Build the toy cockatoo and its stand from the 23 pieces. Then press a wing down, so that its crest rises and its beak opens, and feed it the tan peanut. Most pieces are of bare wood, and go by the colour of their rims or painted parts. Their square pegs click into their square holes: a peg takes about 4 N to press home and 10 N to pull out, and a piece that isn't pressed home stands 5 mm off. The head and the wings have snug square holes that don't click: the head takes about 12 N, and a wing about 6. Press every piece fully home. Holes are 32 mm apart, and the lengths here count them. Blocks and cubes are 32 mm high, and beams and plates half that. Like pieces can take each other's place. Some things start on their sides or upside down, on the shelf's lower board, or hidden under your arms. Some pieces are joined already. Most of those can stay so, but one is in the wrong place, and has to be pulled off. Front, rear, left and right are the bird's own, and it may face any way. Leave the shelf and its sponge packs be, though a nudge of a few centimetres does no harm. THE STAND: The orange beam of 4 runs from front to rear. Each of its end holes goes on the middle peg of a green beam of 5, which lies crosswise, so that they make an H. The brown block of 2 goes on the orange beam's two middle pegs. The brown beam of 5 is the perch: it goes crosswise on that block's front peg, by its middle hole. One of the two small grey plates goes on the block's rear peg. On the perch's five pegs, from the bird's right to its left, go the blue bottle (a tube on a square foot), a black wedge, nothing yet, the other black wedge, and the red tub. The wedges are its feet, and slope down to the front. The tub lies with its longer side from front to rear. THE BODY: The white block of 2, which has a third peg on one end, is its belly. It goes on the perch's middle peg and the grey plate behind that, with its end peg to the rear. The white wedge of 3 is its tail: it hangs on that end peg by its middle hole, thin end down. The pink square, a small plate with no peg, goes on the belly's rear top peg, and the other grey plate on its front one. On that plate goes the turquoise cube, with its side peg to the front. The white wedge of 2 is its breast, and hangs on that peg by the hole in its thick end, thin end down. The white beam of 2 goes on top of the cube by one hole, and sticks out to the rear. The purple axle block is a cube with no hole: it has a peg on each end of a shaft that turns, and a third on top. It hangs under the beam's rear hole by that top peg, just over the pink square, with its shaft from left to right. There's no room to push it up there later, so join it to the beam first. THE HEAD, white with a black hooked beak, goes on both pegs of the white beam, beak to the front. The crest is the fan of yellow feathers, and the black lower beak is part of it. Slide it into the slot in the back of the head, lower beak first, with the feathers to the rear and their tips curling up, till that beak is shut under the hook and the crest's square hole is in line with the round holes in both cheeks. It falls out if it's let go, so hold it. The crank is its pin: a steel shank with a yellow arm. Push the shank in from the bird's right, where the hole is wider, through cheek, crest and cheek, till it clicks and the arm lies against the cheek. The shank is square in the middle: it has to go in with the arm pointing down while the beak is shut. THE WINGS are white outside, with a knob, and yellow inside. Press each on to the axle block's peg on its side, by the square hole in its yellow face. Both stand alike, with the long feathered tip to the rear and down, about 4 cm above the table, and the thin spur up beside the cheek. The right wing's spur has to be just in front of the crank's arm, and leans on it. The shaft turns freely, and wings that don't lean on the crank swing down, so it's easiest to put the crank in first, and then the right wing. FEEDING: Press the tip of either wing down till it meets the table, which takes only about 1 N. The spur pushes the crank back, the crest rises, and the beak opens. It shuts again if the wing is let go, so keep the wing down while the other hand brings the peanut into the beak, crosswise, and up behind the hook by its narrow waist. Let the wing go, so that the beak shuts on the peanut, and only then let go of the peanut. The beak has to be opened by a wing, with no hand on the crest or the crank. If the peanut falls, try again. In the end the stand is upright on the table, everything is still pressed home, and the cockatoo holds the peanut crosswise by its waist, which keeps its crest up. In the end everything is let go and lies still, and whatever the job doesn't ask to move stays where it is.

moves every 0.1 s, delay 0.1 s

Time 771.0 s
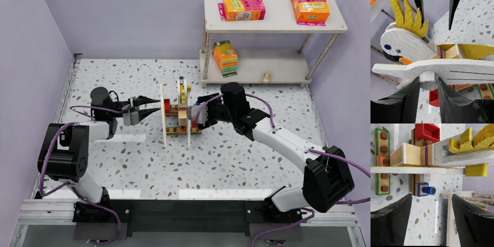C560 R510694379426549547495427569058 L476693380600499506504572431027

R502509499 L505513499497502500490
R502509499498502499500 L505511499497502500490
R502509499 L504509498496502500490
R502509499 L503506496496502500490
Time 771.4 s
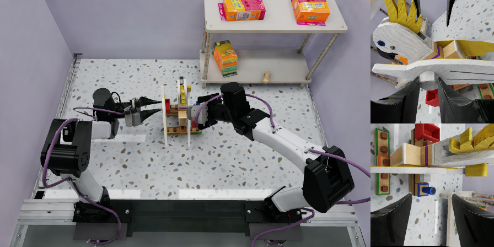C560 R510694379426549547495427569058 L477696380600499505504573432027

R502509499 L503505496496502500490
R502509499 L502505496495502500490
R502509499 L503506496494502501490
R502508499 L502506496494502501490
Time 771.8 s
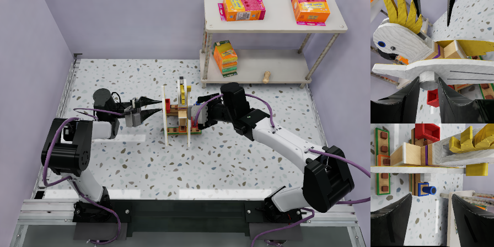C560 R510695379427549547496428569058 L477696381600499505504574433027

R501505499 L502506495494502501490
L502506494494502500490
L502505494494502500490
L502505494494502500490
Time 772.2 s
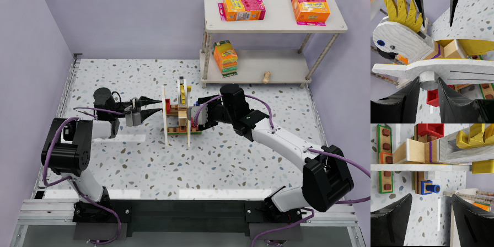C560 R511697379428550547496429570058 L477696381600499505504574433027

L502506494494502500490
L502507494494502500490
L502507494493502500490
L502508494493502501490
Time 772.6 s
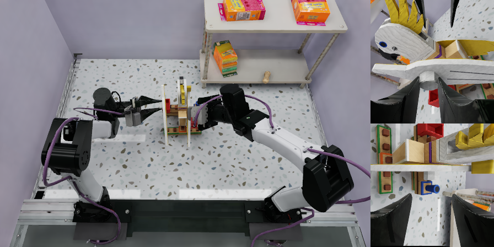C560 R511696379428550547496429570058 L477695381600499505504575434027

L502508494493502501490
L502508494493502501490
L502506494494502500490
L502505494494502500490
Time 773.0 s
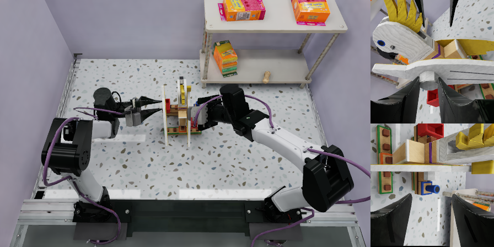C560 R511696379428550547496429570058 L477696381600499505504574433027

L502505494494502500490
L502506494494502500490
L502506494494502500490
L502507494494502500490
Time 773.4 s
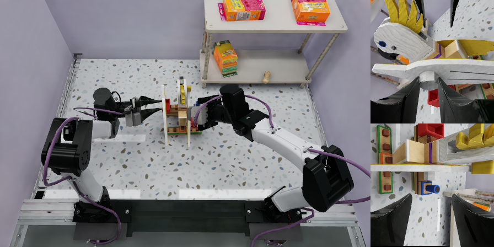C560 R511696379428550547496429570058 L477695381600499505504575433027

L502507494493502501490
L502508493493502501490
L502509493492502501490
L502506494494502500490
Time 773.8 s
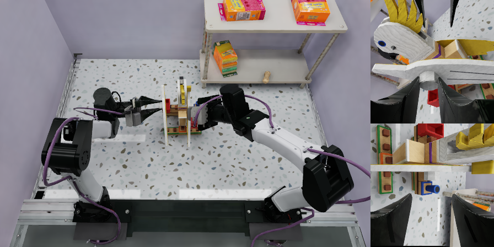C560 R511696379428550547496429570058 L477696381600499505504574433027

L502505494494502500490
L502505494494502500490
L502506494494502500490
L502507493494502500490
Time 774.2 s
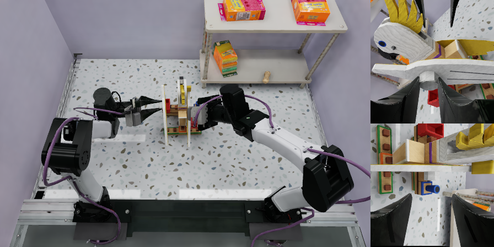C560 R511696379428550547496429570058 L477696381600499505504574433027

L502507494494502500490
L502508493493502501490
L502509493492502501490
L502509493492502501490
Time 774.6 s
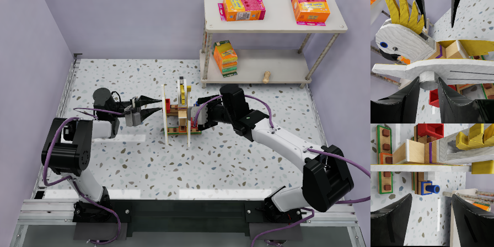C560 R511696379428550547496429570058 L477695381600499505504575434027

L502507494493502500490
L502506494494502500490
L502505494494502500490
L502507494494502500490
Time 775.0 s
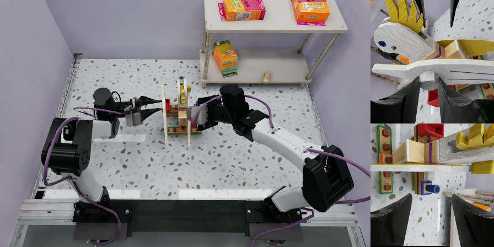C560 R511696379428550547496429570058 L477696381600499505504574433027

L502507494493502501490
L502507494493502501490
L502508493493502501490
L502506494494502500490
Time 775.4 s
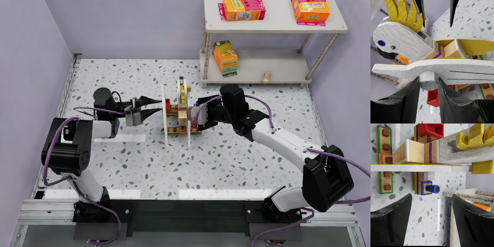C560 R511696379428550547496429570058 L477696381600499505504574432027

L502504494495502500490
L502504494495502500490
L502505493494502500490
L502506493494502500490
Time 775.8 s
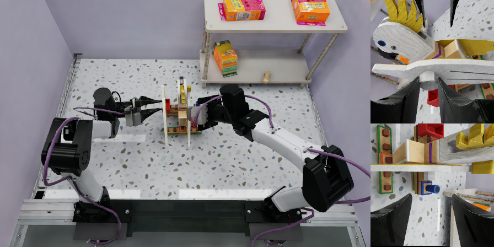C560 R511696379428550547496429570058 L477696381600499505504574433027

L502506493494502500490
L502507493494502500490
L502508493493502501490
L502508493493502501490
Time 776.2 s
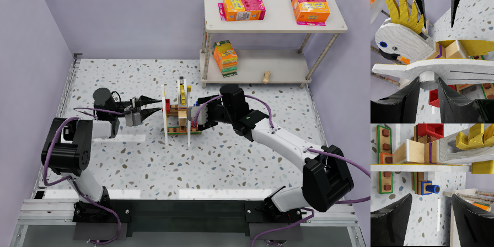C560 R511696379428550547496429570058 L477695381600499505504575434027

L502509493493502501490
L502506493493502500490
L502505493494502500490
L502505493494502500490
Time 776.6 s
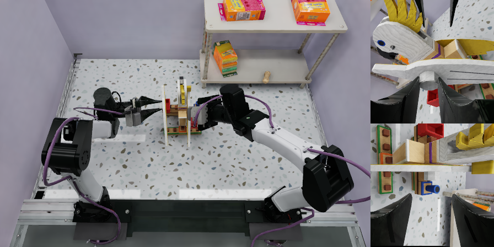C560 R511696379428550547496429570058 L477696381600499505504574433027

L502506493494502500490
L502507493494502500490
L502507493493502501490
L502508493493502501490
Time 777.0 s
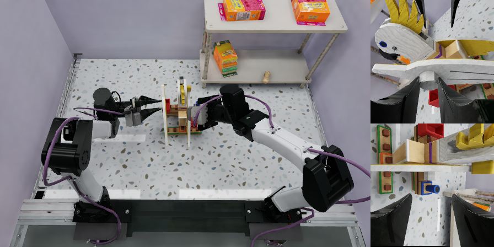C560 R511696379428550547496429570058 L477695381600499505504575434027

L502508493493502501490
L502506493494502500490
L502505494494502500490
L502505494495502500490
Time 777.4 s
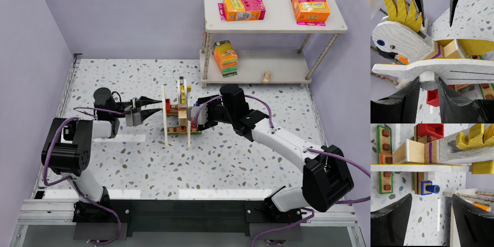C560 R511696379428550547496429570058 L477696381600499505504574433027

L502506493494502500490
L502506493494502500490
L502507493493502500490
L502507493493502501490
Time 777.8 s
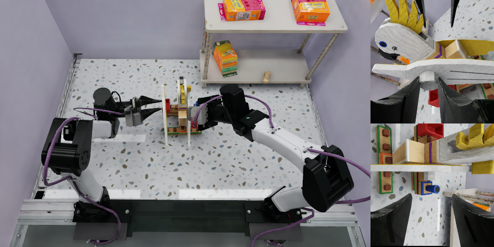C560 R511696379428550547496429570058 L477695381600499505504575434027

L502508493493502501490
L502508493493502501490
L502506493494502500490
L502505494494502500490
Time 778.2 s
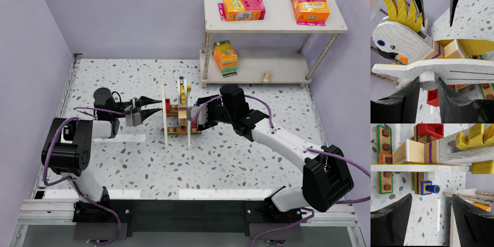C560 R511696379428550547496429570058 L477696381600499505504574433027

L502505493494502500490
L502506493494502500490
L502506493493502500490
L502507493493502500490
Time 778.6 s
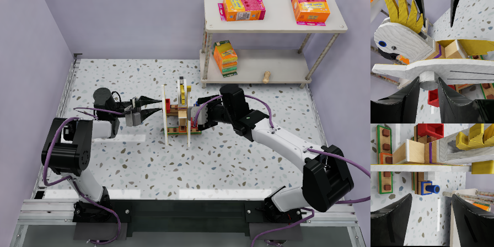C560 R511696379428550547496429570058 L477695381600499505504575433027

L502508493493502501490
L502508493493502501490
L502508493493502501490
L502506493494502500490
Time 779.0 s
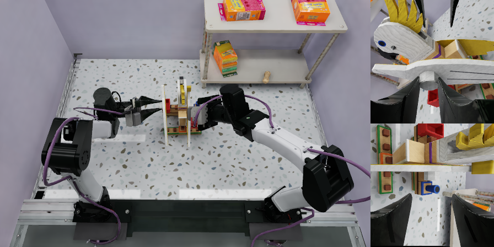C560 R511696379428550547496429570058 L477696381600499505504574433027

L502505494494502500490
L502505494495502500490
L502506493494502500490
L502507493494502500490
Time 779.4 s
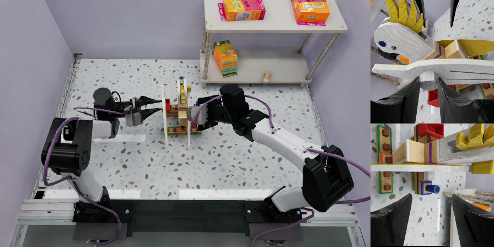C560 R511696379428550547496429570058 L477696381600499505504574433027

L502507493493502501490
L502508493493502501490
L502508493493502501490
L502506493494502500490
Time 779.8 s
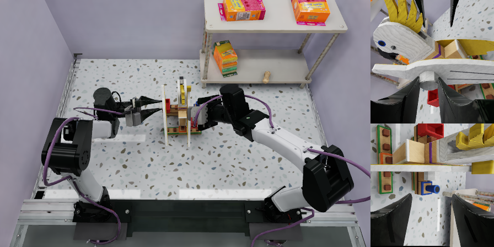C560 R511696379428550547496429570058 L477696381600499505504574433027

L502505493494502500490
L502505493494502500490
L502506493494502500490
L502506493494502500490
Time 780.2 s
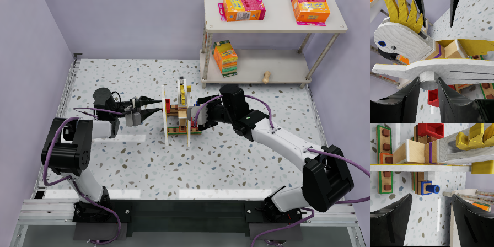C560 R511696379428550547496429570058 L477696381600499505504574433027

L502506493494502500490
L502507493493502501490
L502508493493502501490
L502508493493502501490
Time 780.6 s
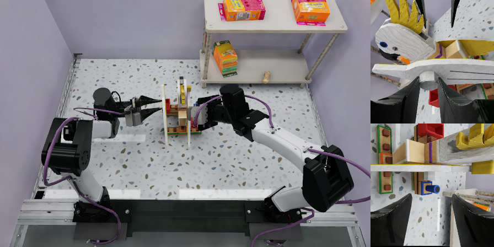C560 R511696379428550547496429570058 L477695381600499505504575434027

L502506493494502500490
L502505493494502500490
L502505493494502500490
L502506493494502500490
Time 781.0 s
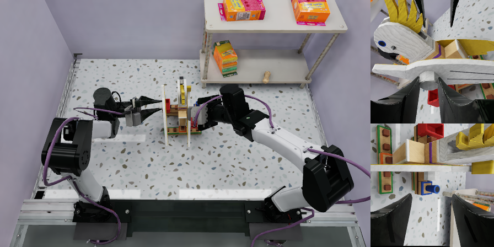C560 R511696379428550547496429570058 L477696381600499505504574433027

L502507493493502500490
L502507493493502500490
L502508493493502501490
R494505504498501500500 L504510496491503500490
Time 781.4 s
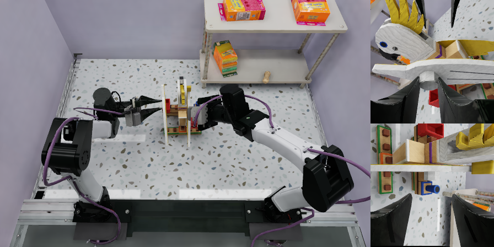C560 R511696379428550547496429570058 L477695381600499505504575434027

R489509507497501500500 L505512498490503500490
R487510508496501500500 L505511499490504500490
R487511512497502500500 L506511499491503500490
R488505516 L506509497493503500490
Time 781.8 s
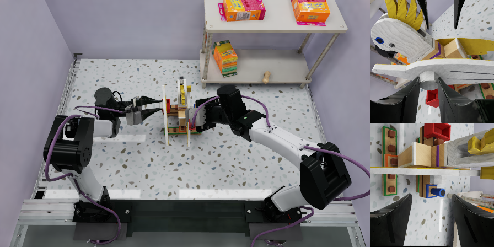C560 R509700378428553545494431572058 L478697382600499505504572431027

R488500517501502503500 L507509496494503500490
R489497517502503503500 L506509497494503500490
R489497517502503503500 L506509498494502500490
R489497516502503503500 L506508498494502500490
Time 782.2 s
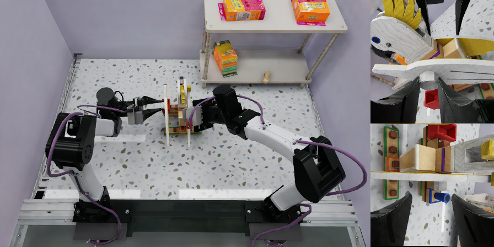C560 R507703380428554543494432573058 L479698383600499504503572431027

R489497517502503502500 L506509498494502500490
R490497516502503502500 L505508498494502500490
R492496515502503502500 L504508498494501501490
R494494513502503502500 L503506497494501501490
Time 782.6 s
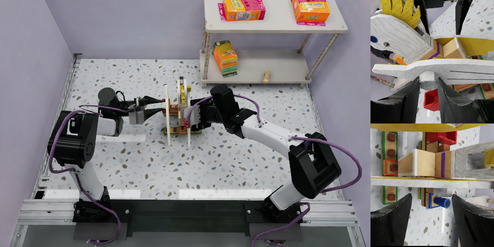C560 R505705381428554543494433574058 L480699384600498503503572431027

R495493512502503502500 L503506496494501501490
R496493512502503502500 L503505495494502500490
R496494512502503502500 L502504495495502500490
R496494512502503502500 L503504495495502500490
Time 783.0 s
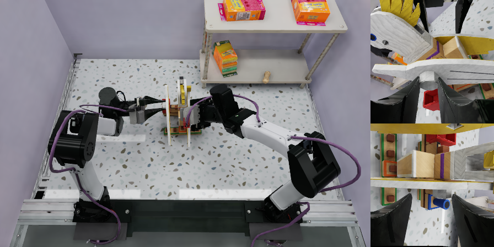C560 R505705381427554543494432573058 L480699384600499504503572430027

R496494511502503502500 L502506494494502501490
R496495511502503501500 L502506494494502501490
R496495511501503501500 L502507494494502501490
R497495511501503501500 L502505494494502500490
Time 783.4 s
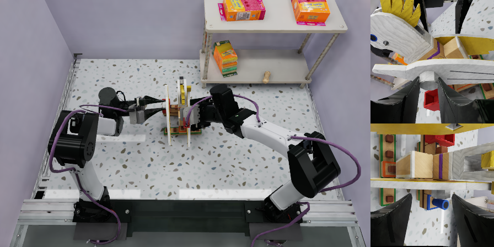C560 R504704382427553544494432573058 L480699384600499504503572430027

R497495511501503501500 L502505495494502500490
R497496510501503501500 L502505495494502500490
R497497510501503501500 L502506495494502501490
R497497510501503501500 L502507494494502501490
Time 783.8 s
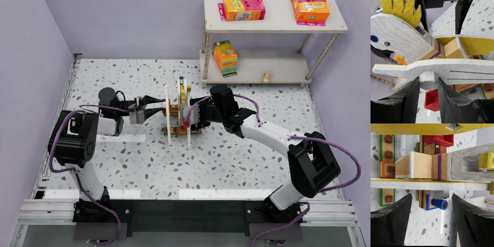C560 R504704382427553544494432573058 L480699384600498504504572431027

R497497510501503501500 L502507494494502501490
R497497510501503501500 L503506494494502501490
R497497510501503501500 L502505494494502501490
R498497510501503501500 L502505494494502500490
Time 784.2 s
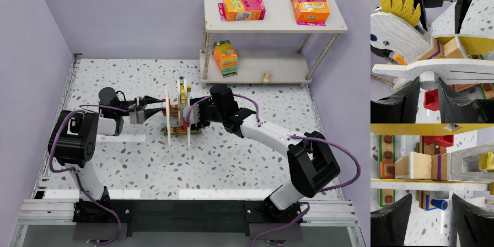C560 R504704382427553544494432573058 L480699384600499504503572430027

R498496507501503501500 L502504494495502500490
R499496505 L502504494495502500490
R500497503 L502505494494502501490
R500497502 L502506494494502501490
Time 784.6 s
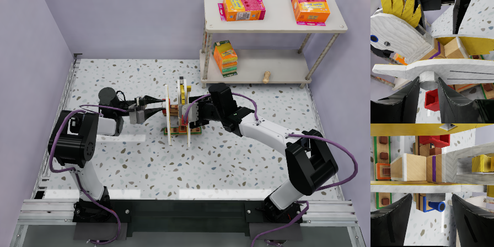C560 R504704384428552545496432573058 L480699384600498504504572431027

R500498502 L502507494493502501490
R500498502 L502505494494502500490
R500498502 L502504494495502500490
R500498502 L502504494495502500490
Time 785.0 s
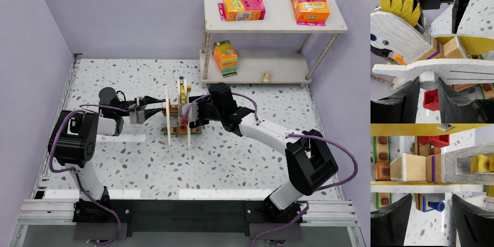C560 R504704384428552545496432573058 L480699384600499504503572430027

R500498502 L502506494494502501490
R500498502 L502507494494502501490
L502507494493502501490
L502506494494502501490
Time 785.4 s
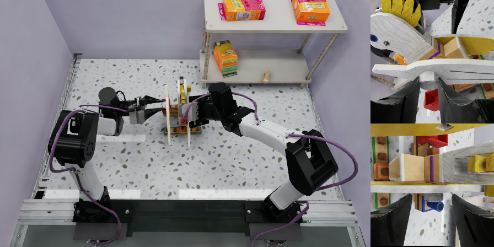C560 R504703384428552546497431572058 L480699384600499504503572431027

L502505494494502500490
L502505494494502500490
L502504494495502500490
R500500500500500500460 L502506494494502501490
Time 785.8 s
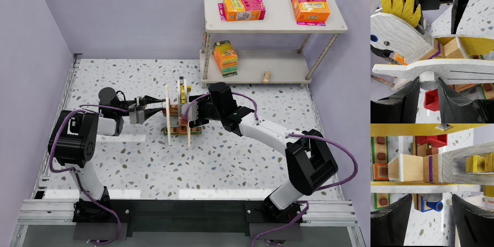C560 R504703384428552546497431572058 L480699384600498504504572431027

R500500500500500500460 L502507494494502501490
R500500500500500500460 L502507494493502501490
R500500500500499500473 L502506494494502501490
R500500500500499500473 L502505494494502501490
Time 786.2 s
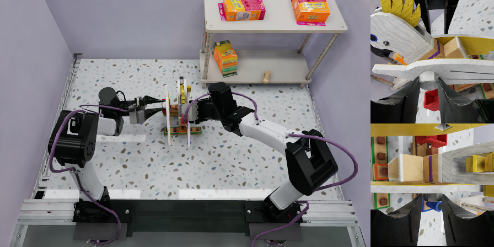C560 R504703384428552546497431572027 L480699384600499504503572430027

R500500499500499500473 L502505494495502500490
L502504494495502500490
L502503494495502500490
L502505494494502501490
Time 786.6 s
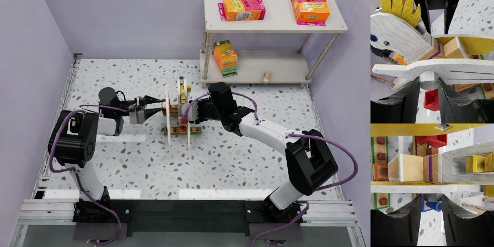C560 R504703384428552546497431572027 L480699384600499504504572431027

L502506494494502501490
L502506494494502501490
L502505494494502500490
L502504494495502500490
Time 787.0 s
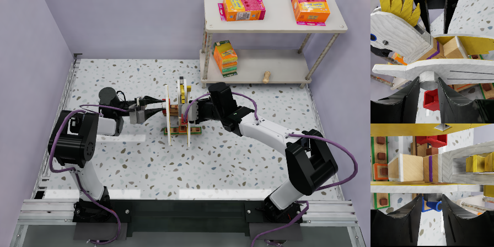C560 R504703384428552546497431572027 L480700384600499504503572430027

L502504494495502500490
L502506494494502501490
L502507494493502501490
L502507494493502501490
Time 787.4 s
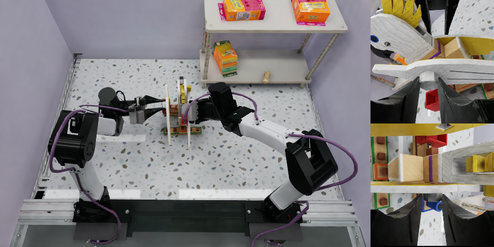C560 R504703384428552546497431572027 L480699384600498504504572431027

L502506494494502501490
L502505494495502500490
L502504494495502500490
L502504494495502500490
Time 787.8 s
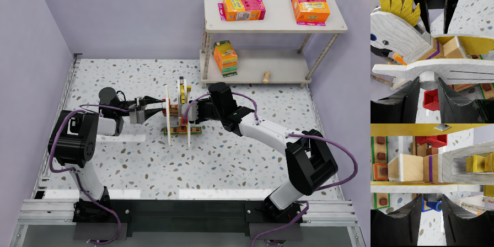C560 R504703384428552546497431572027 L480699384600499504503572430027

L502506494494502501490
L502507494493502501490
L502507494493502501490
L502506494494502501490
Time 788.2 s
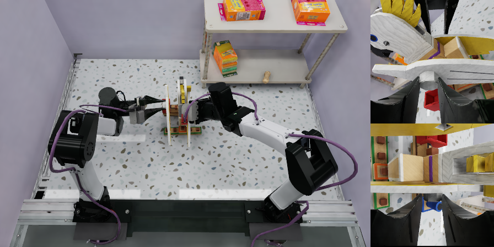C560 R504703384428552546497431572027 L480699384600499504503572430027

L502505494495502500490
L502504494495502500490
L502504494495502500490
L502506494494502501490
